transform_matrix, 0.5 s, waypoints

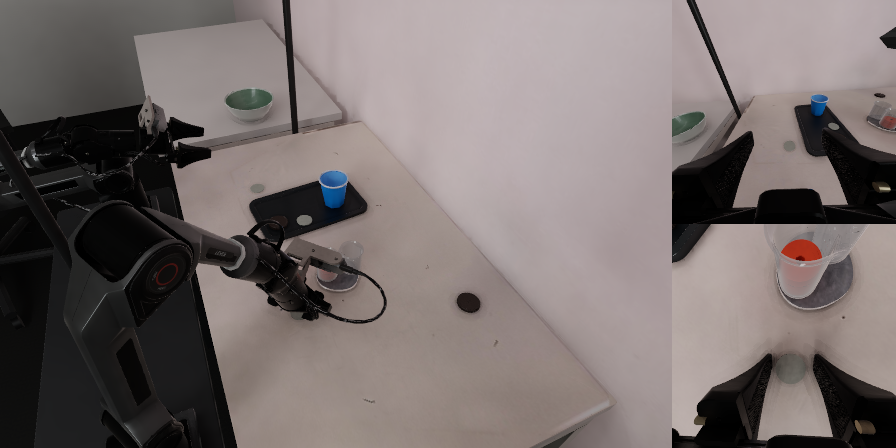R 276 -118 14, 28 25 -93, 66 -75 0, 53. L 184 294 165, 97 0 -26, 0 -100 -1, 94. Camera 142 -600 702, 29 67 -69, 92 -39 0
right matrix: 0.697 0.660 0.281 0.276 0.612 -0.751 0.248 -0.118 0.375 -0.001 -0.927 0.014; gripper: 0.053
left matrix: 0.256 -0.004 0.967 0.184 -0.006 -1.000 -0.003 0.294 0.967 -0.005 -0.256 0.165; gripper: 0.094

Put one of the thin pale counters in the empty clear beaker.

right matrix: 0.701 0.666 0.254 0.268 0.624 -0.746 0.233 -0.120 0.344 -0.005 -0.939 0.006; gripper: 0.022
left matrix: 0.256 -0.004 0.967 0.184 -0.005 -1.000 -0.003 0.294 0.967 -0.004 -0.256 0.165
